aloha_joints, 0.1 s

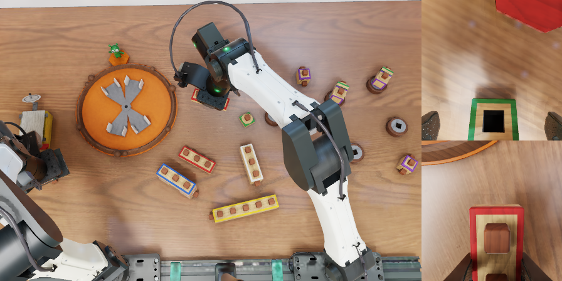R joints 32 136 114 -56 -9 -39, 419 37 63, 10 24 -97, 94 -33 1, 31. L joints 38 99 51 -35 2 13, 231 439 26, 12 6 -99, 44 -90 -1, 76. Camera 23 33 887, 32 0 -95, -1 -100 0
[0.655, 1.730, 0.883, -0.603, 0.031, 0.235, 0.83, 0.566, 2.365, 1.983, -0.979, -0.159, -0.674, 0.34]

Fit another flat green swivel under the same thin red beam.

[0.653, 1.742, 0.883, -0.597, 0.033, 0.241, 0.84, 0.565, 2.367, 1.988, -0.988, -0.163, -0.673, 0.00]
